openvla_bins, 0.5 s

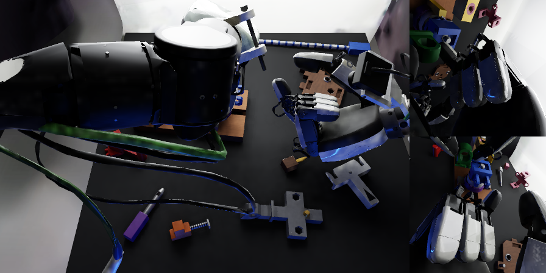R 121 -90 486, -46 -68 58, 58 -72 -38, 25, tips 40 97 67, 43 47 72, 23 74 4, 38 72 -9, 49 71 -26. L 10 -55 484, 30 58 76, 18 -82 55, 24, tips 34 -97 73, 34 -45 76, 17 -76 7, 31 -76 -4, 42 -80 -24. Camera 463, -3 -56 -83

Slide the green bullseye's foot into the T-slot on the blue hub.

128 128 128 128 128 128 85 128 128 128 128 128 128 128 128 128 128 128 128 128 128 128 129 125 130 128 128 128 0 128 128 128 128 128 128 128 128 128 128 128 128 128 128 128
